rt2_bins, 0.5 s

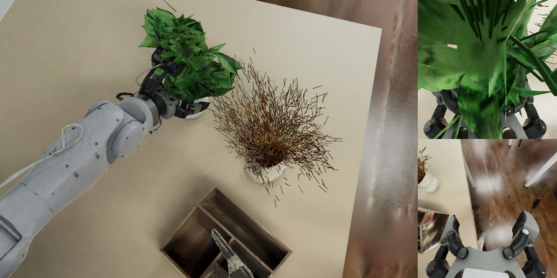R 462 -244 193, 81 13 -58, 14 -99 -3, 121. L 639 377 68, 87 0 -50, 0 -100 1, 120. Camera 236 7 905, 36 27 -90, 60 -80 0

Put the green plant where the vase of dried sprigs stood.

0 128 128 128 128 128 128 0 128 127 128 129 128 128 128
